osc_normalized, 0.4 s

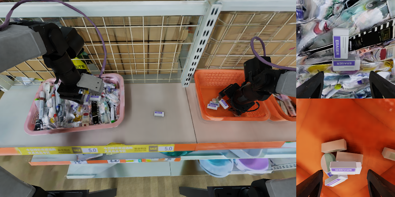R 342 -341 48, 28 3 -96, -79 -56 -25, 58. L 345 242 126, -1 1 -100, -100 8 2, 60. Camera 56 2 554, 53 -1 -85, -2 -100 0

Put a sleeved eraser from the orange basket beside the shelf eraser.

[0.004, 0.000, -0.008, 0.001, -0.005, -0.001, -0.30, 0.000, 0.000, 0.000, 0.000, 0.000, 0.000, -0.34]
